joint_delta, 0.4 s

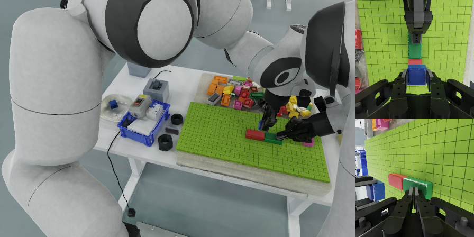R joints 35 28 -52 -132 70 105 -110, 465 -222 44, -1 72 -69, 2 -69 -72, 1. L joints -22 23 -20 -112 10 133 -3, 464 -152 94, -1 0 -100, -100 -1 1, 30. Camera -115 2 679, 65 18 -74, 26 -96 0

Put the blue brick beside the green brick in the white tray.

R675401366466319681660540 L592395497369461533692470
